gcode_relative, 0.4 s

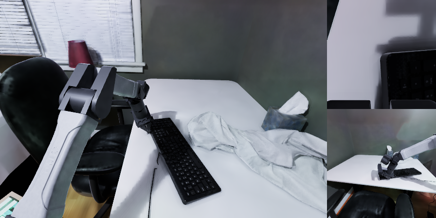R 534 32 14, 40 -1 -91, 60 -75 27, 0. Camera -14 -252 507, 80 31 -51, 37 -93 3

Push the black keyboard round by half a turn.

G91 G1 X7.9 Y-9.3 Z-0.5 A1.2 B-1.6 C-1.5 S0.0
